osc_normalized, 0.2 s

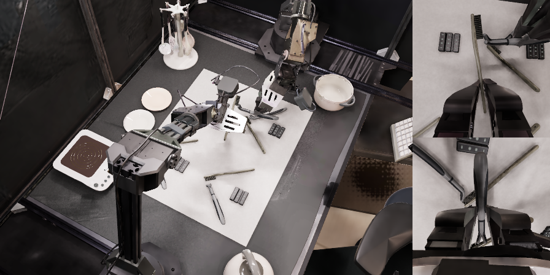R -35 -111 72, 23 21 -95, -18 97 18, 9. L 23 -36 61, -6 -52 -85, -99 -4 10, 2. Camera -244 589 989, 27 -49 -83, -88 -48 0

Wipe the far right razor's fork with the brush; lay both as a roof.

[0.003, 0.001, 0.001, 0.001, -0.004, 0.002, 1.00, 0.056, 0.012, -0.024, 0.011, 0.002, 0.031, 1.00]
